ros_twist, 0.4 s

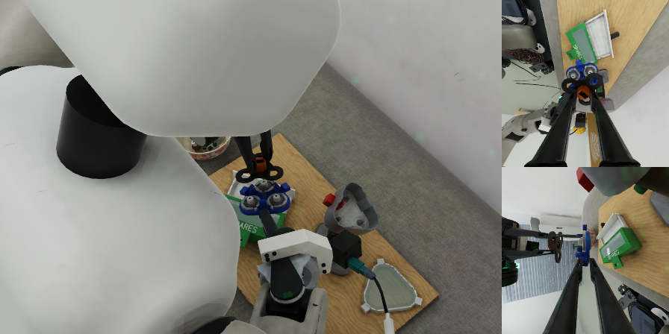R 206 29 133, 42 85 -30, -3 -32 -95, 7. L 233 82 182, -5 -31 -95, 99 11 -9, 17. Camera -46 -261 819, 34 44 -83, 79 -61 0

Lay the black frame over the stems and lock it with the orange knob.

right_twist: {linear: {x: 0.000, y: 0.000, z: 0.000}, angular: {x: 0.00, y: 0.00, z: 0.00}}
right_gripper: {position: 0.000}
left_twist: {linear: {x: -0.003, y: -0.015, z: -0.040}, angular: {x: 0.00, y: 0.00, z: 0.00}}
left_gripper: {position: 0.000}
